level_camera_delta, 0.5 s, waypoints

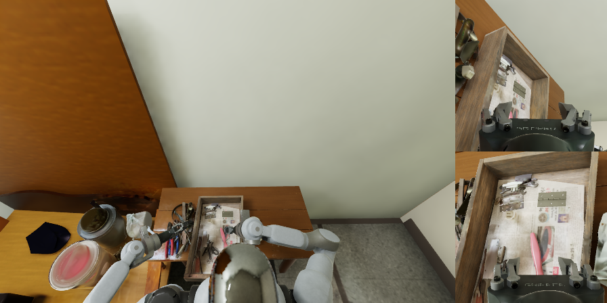R -6 1063 416, -32 89 33, 95 31 10, 59. L -235 1008 430, 67 42 61, 49 -87 5, 73. Camera 1208, -1 71 70, 100 2 0

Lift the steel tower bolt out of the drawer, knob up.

R409513483491502502489 L523482512488496470489
